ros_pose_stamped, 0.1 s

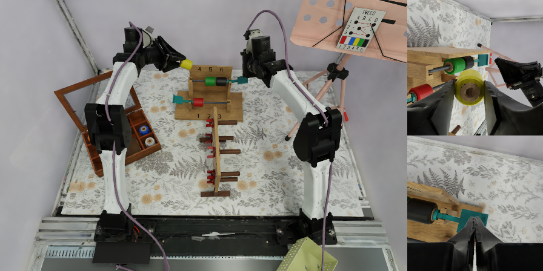R 582 -119 193, 80 18 -57, 22 -98 -1, 0. L 590 139 230, 59 -70 -39, 2 -47 88, 37. Camera -125 44 896, 50 0 -87, 1 -100 1
right_pose: {position: {x: 0.5819, y: -0.1189, z: 0.1929}, orientation: {x: -0.880, y: -0.095, z: -0.463, w: 0.054}}
right_gripper: {position: 0.0000}
left_pose: {position: {x: 0.5898, y: 0.1391, z: 0.2303}, orientation: {x: 0.816, y: 0.171, z: 0.262, w: 0.486}}
left_gripper: {position: 0.0368}

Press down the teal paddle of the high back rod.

right_pose: {position: {x: 0.5803, y: -0.1141, z: 0.1482}, orientation: {x: -0.888, y: -0.103, z: -0.446, w: 0.049}}
left_pose: {position: {x: 0.5907, y: 0.1402, z: 0.2324}, orientation: {x: 0.814, y: 0.172, z: 0.265, w: 0.487}}
left_gripper: {position: 0.0211}
